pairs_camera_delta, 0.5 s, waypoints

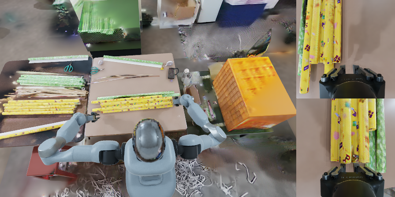R 248 34 1567, -22 6 97, -9 -100 4, 20. L -465 170 1499, 25 2 97, 9 99 -4, 20. Camera 1435, -1 -45 -89

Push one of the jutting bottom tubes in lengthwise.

R: position x=+0 y=+0 z=+0 grip=-1 | L: position x=-79 y=-4 z=+8 rotation rx=+0.0 ry=-4.0 rz=+0.1 grip=-1
